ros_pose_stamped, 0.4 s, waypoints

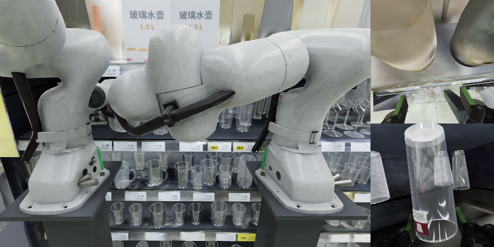R 416 399 147, 91 38 -19, -38 92 0, 66. L 245 516 392, 49 -1 -87, 0 -100 1, 88. Camera -521 0 357, 94 -1 -35, -1 -100 1
right_pose: {position: {x: 0.4159, y: 0.3989, z: 0.1468}, orientation: {x: -0.151, y: 0.757, z: 0.125, w: 0.623}}
right_gripper: {position: 0.0664}
left_pose: {position: {x: 0.2454, y: 0.5159, z: 0.3924}, orientation: {x: 0.967, y: 0.003, z: 0.254, w: 0.007}}
left_gripper: {position: 0.0876}

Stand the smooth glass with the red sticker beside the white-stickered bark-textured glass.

right_pose: {position: {x: 0.5172, y: 0.3464, z: 0.1430}, orientation: {x: 0.012, y: 0.728, z: -0.018, w: 0.685}}
right_gripper: {position: 0.0260}
